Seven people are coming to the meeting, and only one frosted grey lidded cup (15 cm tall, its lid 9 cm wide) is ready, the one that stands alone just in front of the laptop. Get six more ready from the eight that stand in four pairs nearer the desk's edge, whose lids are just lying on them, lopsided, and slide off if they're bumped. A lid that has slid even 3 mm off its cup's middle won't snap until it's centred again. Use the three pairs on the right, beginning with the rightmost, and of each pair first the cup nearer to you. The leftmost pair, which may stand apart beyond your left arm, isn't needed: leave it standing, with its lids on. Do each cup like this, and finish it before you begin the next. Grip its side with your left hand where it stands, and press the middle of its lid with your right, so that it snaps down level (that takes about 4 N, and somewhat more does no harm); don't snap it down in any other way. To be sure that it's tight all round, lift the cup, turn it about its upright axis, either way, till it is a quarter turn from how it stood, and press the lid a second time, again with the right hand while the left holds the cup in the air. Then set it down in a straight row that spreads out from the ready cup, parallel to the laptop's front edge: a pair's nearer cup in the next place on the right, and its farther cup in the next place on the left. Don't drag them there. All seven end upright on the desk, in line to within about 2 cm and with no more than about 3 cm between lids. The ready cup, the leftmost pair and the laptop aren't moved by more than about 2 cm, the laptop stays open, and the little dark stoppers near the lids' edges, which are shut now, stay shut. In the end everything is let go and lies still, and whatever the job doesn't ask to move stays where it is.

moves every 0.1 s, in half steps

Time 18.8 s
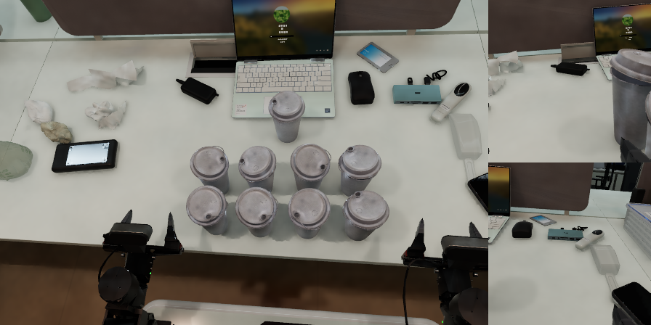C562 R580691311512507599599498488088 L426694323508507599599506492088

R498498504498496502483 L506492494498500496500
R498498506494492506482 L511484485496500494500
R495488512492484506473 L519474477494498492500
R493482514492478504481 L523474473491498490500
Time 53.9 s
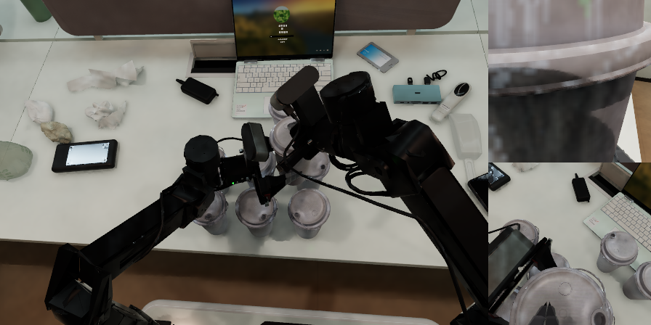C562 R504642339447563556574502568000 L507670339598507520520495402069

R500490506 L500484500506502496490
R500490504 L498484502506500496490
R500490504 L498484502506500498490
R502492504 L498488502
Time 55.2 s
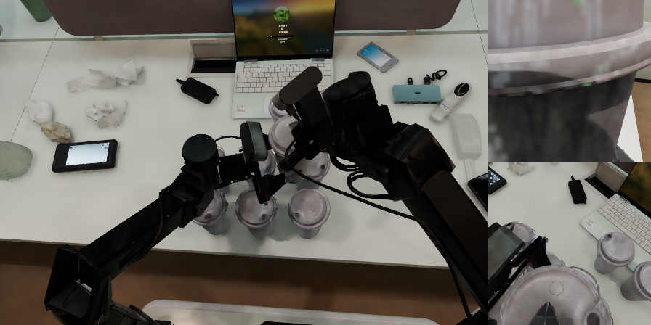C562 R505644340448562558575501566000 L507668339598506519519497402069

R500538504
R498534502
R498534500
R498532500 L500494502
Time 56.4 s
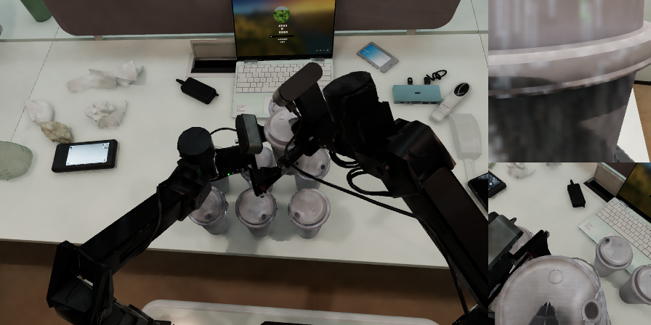C562 R505640341447561559575501566000 L505665344598503518518501402069

R512472491498498496500 L463522566492504506490
R517486489498496496500 L461526566488504509490
R521496489496494496500 L463528564488506509490
R527508485496492496500 L463530564488506507490
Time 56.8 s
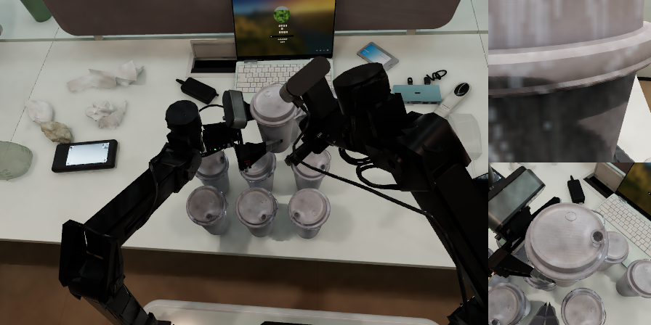C562 R509638340448564557574501567000 L498665357599504515515502401069

R529510480498490498500 L463532566488506507490
R533522478498490498500 L463534564488506507490
R533526480500490498500 L461536562488506507490
R535532482500490498500 L461546560486506507490
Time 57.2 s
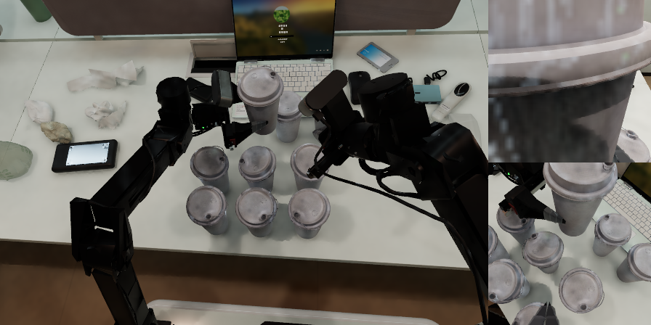C562 R516643335447567552571502570000 L492667370599506511511502401069

R535534482502488498500 L463552558486506507490
R537540480502488498500 L465560554486506505490
R537544480502486498500 L467564550488504505490
R537546480500486500500 L470568548488502505490
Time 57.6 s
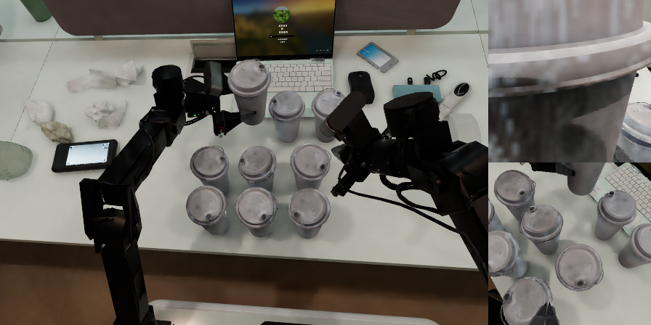C562 R524653331445569547567502574000 L486675381599508508508502400069

R537548480500486498500 L474570545488502503490
R535550478500488498500 L480576541488500501490
R535550478502488498500 L482578539488500501490
R533550480502488498500 L486580533490496499490
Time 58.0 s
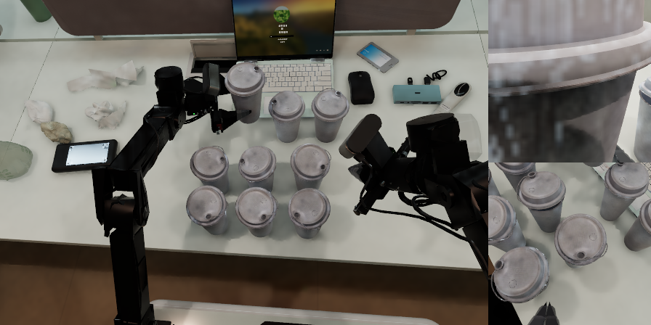C562 R532663327445571543563503577000 L482686389599508508508501400069

R533548482502486498500 L487582527490494497490
R529546484502486500500 L489586515490492497490
R527542485502488500500 L488590507490490497490
R521536485502490500500 L488588499490490497490
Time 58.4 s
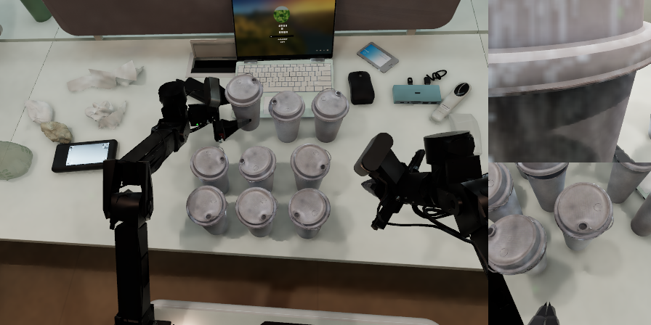C562 R539673323444573539559503581000 L481700392599505511511501401069

R517528489502490500500 L488580495490490497490
R510518493502492500500 L492558494490492499490
R508514494502494502500 L494546498492494500490
R508514492502494502500 L496544498490498501490
